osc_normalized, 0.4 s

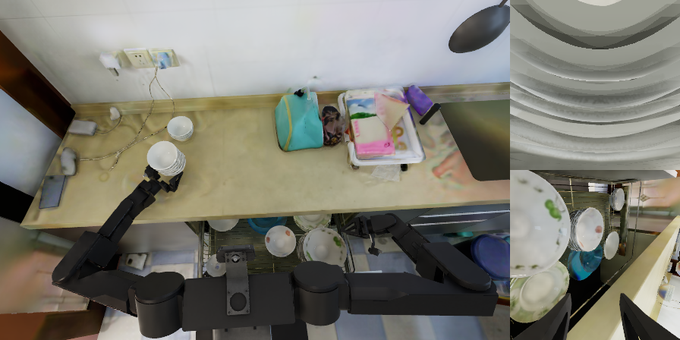R 215 -413 3, 4 78 -62, 4 62 78, 45. L 509 275 79, 77 -63 -6, -63 -78 -1, 92. Camera -11 -49 1021, 46 -2 -89, -7 -100 -1

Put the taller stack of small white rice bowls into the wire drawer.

[0.000, 0.000, 0.000, 0.000, 0.000, 0.000, 0.08, -0.244, -0.176, 0.026, -0.008, -0.002, -0.155, -0.04]
